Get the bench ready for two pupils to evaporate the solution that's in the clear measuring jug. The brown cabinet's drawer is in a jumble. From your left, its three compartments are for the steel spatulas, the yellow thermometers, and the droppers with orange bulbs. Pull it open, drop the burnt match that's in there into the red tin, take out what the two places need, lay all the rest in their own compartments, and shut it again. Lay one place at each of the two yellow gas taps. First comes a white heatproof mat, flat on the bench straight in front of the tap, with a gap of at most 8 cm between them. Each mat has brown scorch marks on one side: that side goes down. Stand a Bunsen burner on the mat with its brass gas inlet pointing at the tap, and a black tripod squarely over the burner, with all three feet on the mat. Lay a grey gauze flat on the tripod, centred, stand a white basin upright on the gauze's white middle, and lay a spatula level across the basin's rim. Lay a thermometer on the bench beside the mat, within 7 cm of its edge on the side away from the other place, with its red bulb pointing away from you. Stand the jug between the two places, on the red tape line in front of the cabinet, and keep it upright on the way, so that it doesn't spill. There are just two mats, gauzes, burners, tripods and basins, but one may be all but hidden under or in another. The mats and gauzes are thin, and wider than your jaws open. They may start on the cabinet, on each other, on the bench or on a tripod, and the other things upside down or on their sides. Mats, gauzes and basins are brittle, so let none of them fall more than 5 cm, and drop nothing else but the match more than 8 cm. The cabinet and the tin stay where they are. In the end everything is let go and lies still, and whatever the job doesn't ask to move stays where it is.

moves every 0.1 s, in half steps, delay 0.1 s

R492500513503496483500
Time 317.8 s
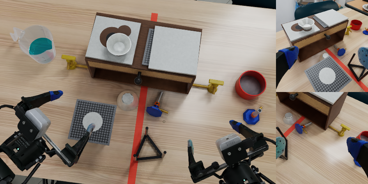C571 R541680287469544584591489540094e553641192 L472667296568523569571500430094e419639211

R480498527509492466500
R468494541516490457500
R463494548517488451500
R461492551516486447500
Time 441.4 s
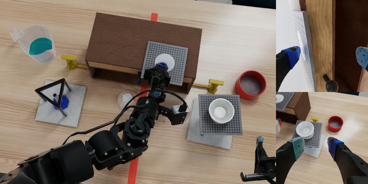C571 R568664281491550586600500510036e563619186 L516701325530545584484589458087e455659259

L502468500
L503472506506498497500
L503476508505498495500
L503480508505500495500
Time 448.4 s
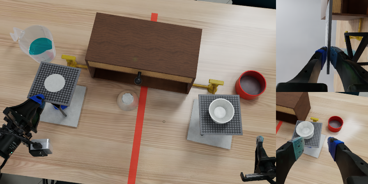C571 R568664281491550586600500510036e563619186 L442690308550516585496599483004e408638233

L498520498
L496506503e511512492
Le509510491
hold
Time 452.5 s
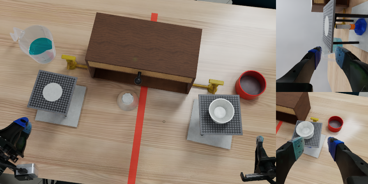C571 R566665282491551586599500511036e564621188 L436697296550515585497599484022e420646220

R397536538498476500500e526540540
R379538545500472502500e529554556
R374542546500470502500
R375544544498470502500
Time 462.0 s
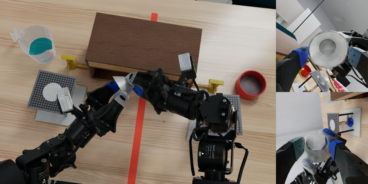C571 R497669311418534546530594483034e535661235 L495669309567464565524427436061e426654248

hold
hold
hold
hold
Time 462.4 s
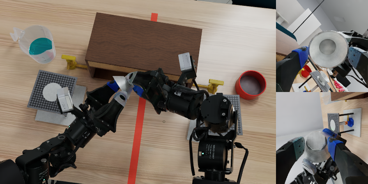C571 R497669312418534546529594483034e535661235 L495668309567464565524427436061e426654248

R500502500500500498515
R502502500500500498515
R502502500500500500512
hold
hold
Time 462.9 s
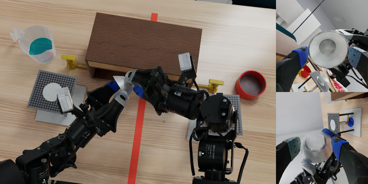C571 R497669311418534546529594483047e536661234 L495668309567464565524427435061e426654248

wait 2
R528488486
R554476469
R568476467
R560478470
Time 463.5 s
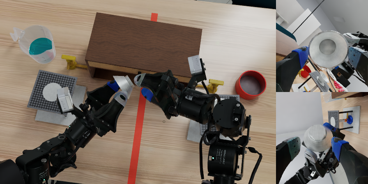C571 R504665307417534545530594484047e539660232 L495668309567464565524427435061e426654248

R534488485
R514498496
hold
hold
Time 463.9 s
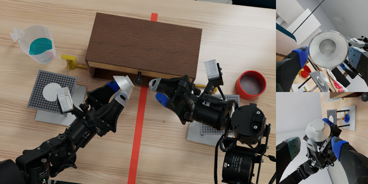C571 R509664305418534546530594484047e542660230 L495668309567464565524427435061e424653248

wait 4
L486502504492502513490
L473502506486502526490
L458498504481504537490
L458496502478506542490
L452490505478504544490
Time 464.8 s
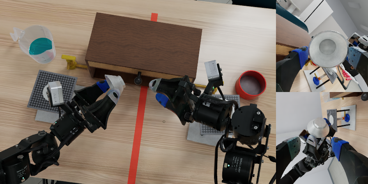C571 R509664305418534546530594484047e542660230 L487671310574494567542427446061e414643248

L454490505476504544490
L456492503476506544490
L456494505478506544490
L457496509478506544490e491492457
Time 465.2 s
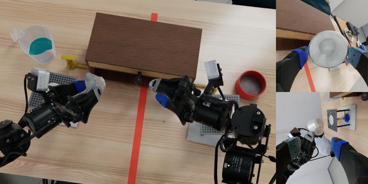C571 R509664305418534546530594484047e542660230 L476672312572531562565438457061e404630247

L452504505476504544490
L451510508478502544490
L451514510479504546490
L451518510476504544490e507512519
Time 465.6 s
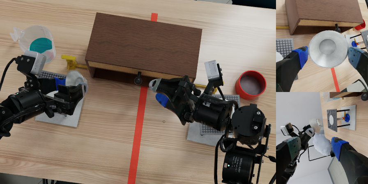C571 R509664305418534546530594484047e542660230 L466676312557565550582455466061e404629245

L452518514479504546490e514526522
L452526514476502544490
L448524518478502544490
L449530512477502546490
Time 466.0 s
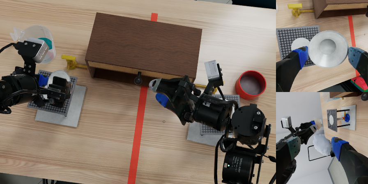C571 R509664305418534546530594484047e542660230 L455681313532588535592480468061e406631252

L449528512477502546490
L467534509484500529490
L481540509492498515490
L490528502495500507490
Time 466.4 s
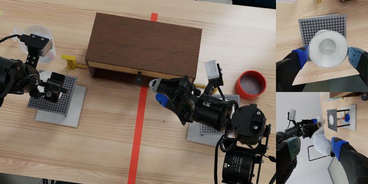C571 R509664305418534546530594484047e542660230 L447689315510597524595498469061e410634259

L498508500
hold
hold
L500518502
L502538502
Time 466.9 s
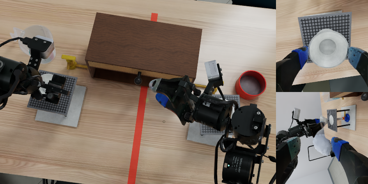C571 R509664305418534546530594484047e542660230 L447690316510597524595498468061e411636259

L502538498
L499530494
L498514498502500502524
L500508498500500502524
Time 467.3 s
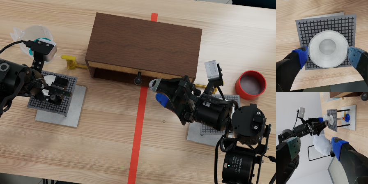C571 R509664305418534546530594484047e542660230 L447696316510596525595499469064e412637259

L499504496498500500519
hold
hold
hold
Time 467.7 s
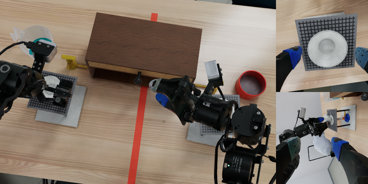C571 R509664305418534546530594484047e542660230 L447696316509597524595499468083e411636259

hold
L497474492
L496446486
L496436488
L498442490
L501466494
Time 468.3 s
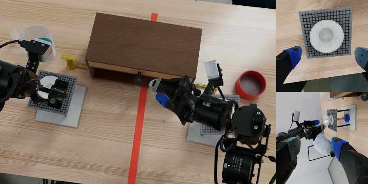C571 R509664305418534546530594484047e542660230 L446687312509597522595499468083e409633258

L502486500
L502496500
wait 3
R517500493502510488500 L493504523510486500500
R534500487505518477500 L485510547520474501500
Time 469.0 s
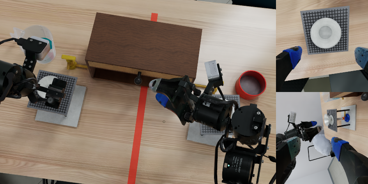C571 R509663304419535547531594483047e542660227 L446685313508596526596499471083e409633258

R554502482509528466500 L476520566529462502505
R561502478510532460500 L471526573531454501505
R563500474511530456500e495492442 L471530575530452499505
R565498474513526455500e495488444 L469528576530454499500
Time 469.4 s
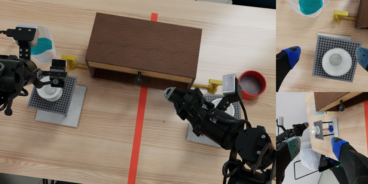C571 R521665300443551564552583480047e543658217 L441688329497587549600503502089e414639259

R567496474513522453500 L467532574529452502500
R567498474513518451500 L467532576529452502500e577562516
R569498473516512449500 L477544560518472501500e575552517
R568500471514506449500 L482558541504488497500
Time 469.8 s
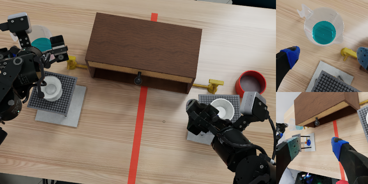C571 R535665294472559576574563478047e543654206 L437694345481576563596499529090e424648262

R570500469514500449500 L484542517496494501500
R572498471514494447500 L489512506
R574500468512488450500
R576500468515482451500 Le514510496
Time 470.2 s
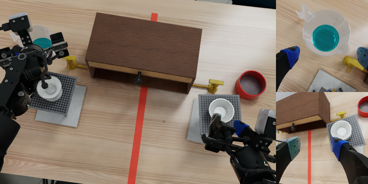C571 R550663289490556582593534488047e544647195 L434699346480577561595500532090e429650264

R578504466513478455500 Le515512494
R578506466510474458500 L502504498
R565504474507478467500 L499506496
R550504480504484475500
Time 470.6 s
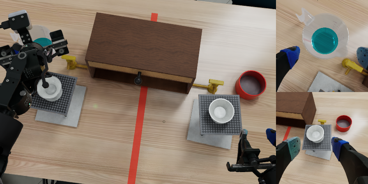C571 R564664282491551586600506507047e546640189 L434698348479576562595500532090e431651263

R525504490502492488500
R510504496e513486494 Le511508494
Re511486494 Le509508495
hold
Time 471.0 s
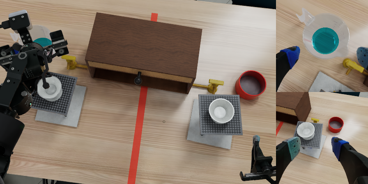C571 R567664281491550586599500510047e548638188 L434698348479576561595500532090e432652263

hold
hold
hold
hold
hold
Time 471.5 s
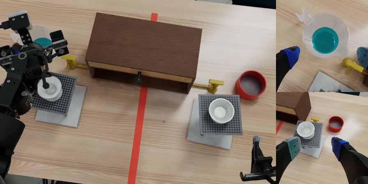C571 R567664281491550586599500510047e549638187 L434698348479576561595500532090e432652263

hold
L497524505
L492546511
L491552518
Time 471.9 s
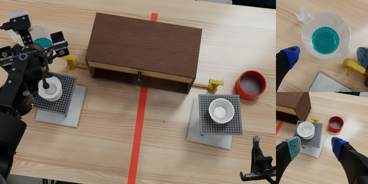C571 R567664281491550586599500511047e549638187 L434704348479577561595502531090e434652265

L488542528
L490534530
L491534522
L494518511500498498460
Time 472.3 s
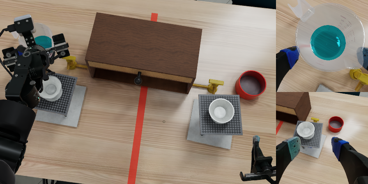C571 R567664281491550586599500510047e549638187 L432712353479576561595501531090e439651270

L496504503500498498460
L498498502502500500460
L498498502502500500460
L499496504502500500460
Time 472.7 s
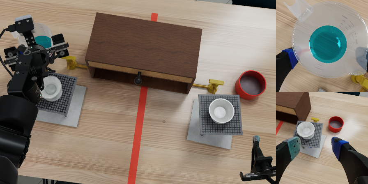C571 R567664281491550586599500510047e549638187 L432712353479576561595501531085e440650271

L499470504
L500448502
L500452510
L502476512
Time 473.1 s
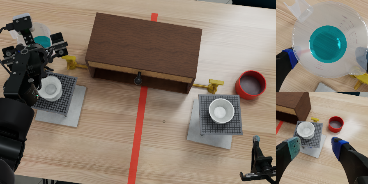C571 R567664281491550586599500510047e549638187 L432707353480577560595500532085e438651270

L501492506
L501494504
L501494504
L501494504
L501494504
L500496502
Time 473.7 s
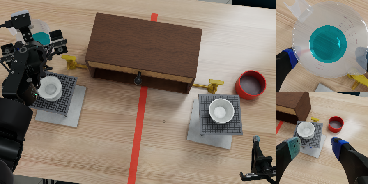C571 R567664281491550586599500510047e549638187 L432707353480577561595500531085e437651269

hold
hold
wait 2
L500468498500502500490
L500438498500508500490
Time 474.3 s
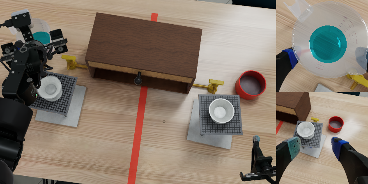C571 R567664281491551586599500510047e549638187 L432705352480578560595500531085e435650269

L503412504504512499490
L506404501504512499490
L511404494502516500490
L515406490502520500490
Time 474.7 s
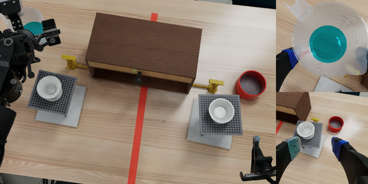C571 R567664281491551586599500510047e549638187 L432686352485577562597500523085e428648266

L531422475502528500490
L545436461502538500490e469494472
L555460449502542500490e474500464
L554474445502540500490
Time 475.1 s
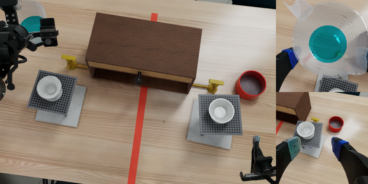C571 R567664281491551586599500510047e549638187 L440673345501576565600499500085e421645262

L558486441500540500490
L556488443500540500490
L556490445500542500490
L557490447502542500490
